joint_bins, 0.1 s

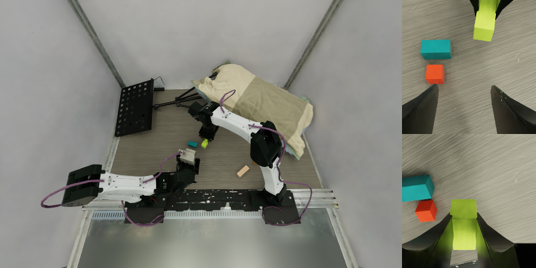R joints 47 120 105 -71 10 76, 281 1 99, 17 -6 -98, -49 -87 -3, 24. L joints -80 64 19 17 -57 -24, 178 71 113, 91 -32 -27, -34 -94 -1, 55. Camera -110 12 854, 49 2 -87, -1 -100 -3

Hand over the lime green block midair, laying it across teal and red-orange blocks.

130 131 134 124 128 127 0 128 128 128 128 128 128 163
